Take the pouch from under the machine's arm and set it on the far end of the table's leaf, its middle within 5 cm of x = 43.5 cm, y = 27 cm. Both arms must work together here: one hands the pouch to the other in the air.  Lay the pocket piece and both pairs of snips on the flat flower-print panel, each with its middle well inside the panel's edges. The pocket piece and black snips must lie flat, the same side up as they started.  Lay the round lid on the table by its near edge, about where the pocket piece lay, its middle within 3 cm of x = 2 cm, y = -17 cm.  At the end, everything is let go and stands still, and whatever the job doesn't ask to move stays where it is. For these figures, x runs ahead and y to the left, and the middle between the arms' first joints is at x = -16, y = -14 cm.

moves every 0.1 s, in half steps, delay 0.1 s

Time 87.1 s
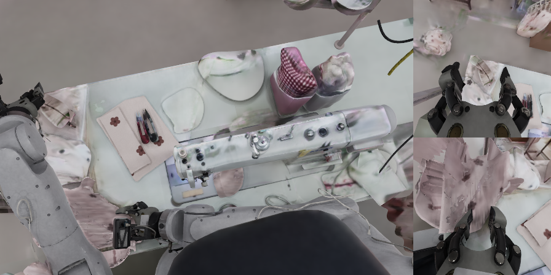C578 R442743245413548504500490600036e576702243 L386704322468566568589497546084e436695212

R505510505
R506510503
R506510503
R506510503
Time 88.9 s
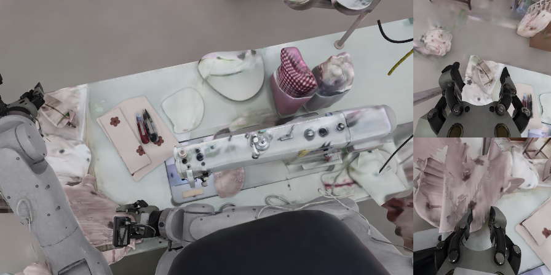C578 R442743246413549506501490600036e576703243 L386704322468566568589497546084e436695212

R502470500500500502500
R506452501499500506534
R510438499499500508534
R540434503499502508521
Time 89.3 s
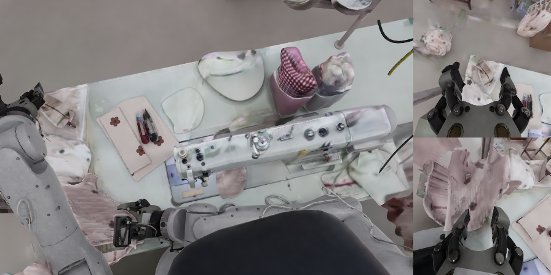C578 R444738246413549506502491600057e579702244 L386704322468566568589497546084e436695212

R566438505497506508505
R588454506495508505500
R595468501493508505500
R596474503493508505500
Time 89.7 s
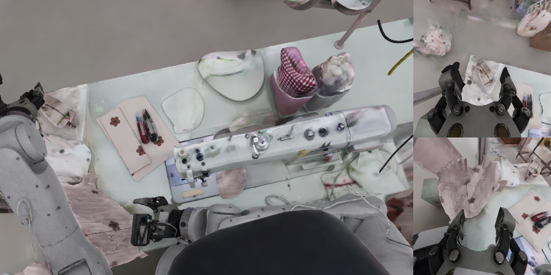C578 R458728247411546509507494600070e592701244 L386704322468566568589497546084e436695212

R594476503493508505500
R556484501496504503500
R518492498
R499488496
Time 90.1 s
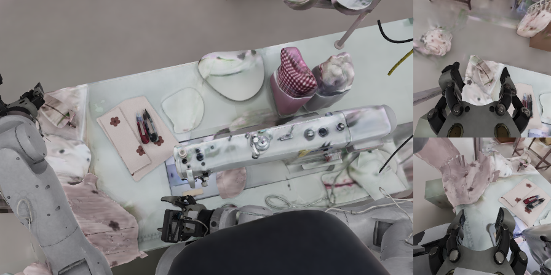C578 R472726248411545512512497599070e607697242 L386704322468566568589497546084e436695212

R497488494
R497490496
R496494497
R498496498
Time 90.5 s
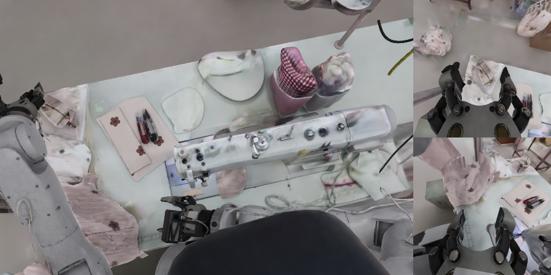C578 R472725248411544511511498599070e607697242 L386704322468566568589497546084e436695212

R498496498
hold
hold
hold
hold
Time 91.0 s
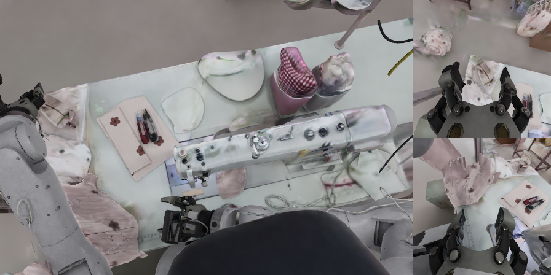C578 R472725248411544511511498599070e607697242 L386704322468566568589497546084e436695212

hold
hold
hold
hold
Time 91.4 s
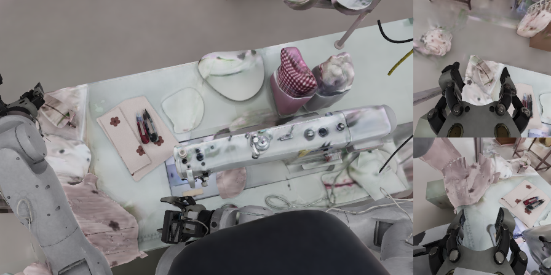C578 R472725248411544511511498599070e607697242 L386704322468566568589497546084e436695212

hold
hold
hold
hold
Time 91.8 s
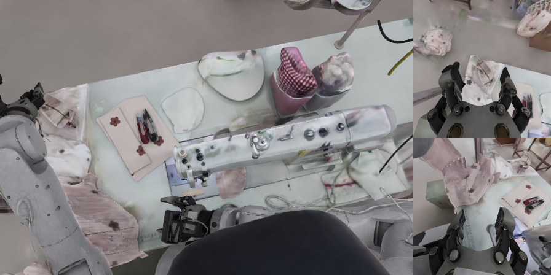C578 R472725248411544511511498599070e607697242 L386704322468566568589497546084e436695212

done
